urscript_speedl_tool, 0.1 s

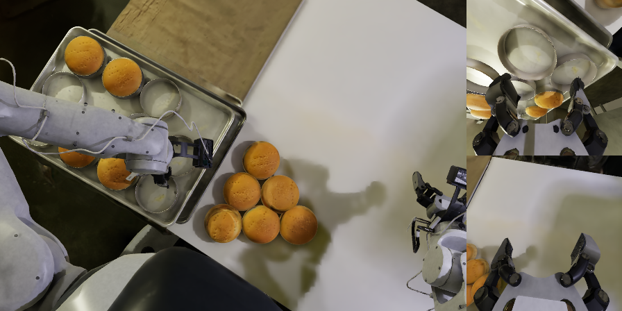R 477 977 91, 23 59 78, 96 2 -30, 119. L -169 1061 142, 0 100 0, -3 0 -100, 100. Camera 1155, 0 99 15, 100 0 0

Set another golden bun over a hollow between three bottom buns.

speedl(in_tool([0.000, 0.000, 0.000, 0.00, 0.00, 0.00]), a=5) # right
rq_move(0) # right
speedl(in_tool([-0.145, 0.024, -0.008, 0.00, 0.00, 0.00]), a=5) # left
rq_move(42) # left
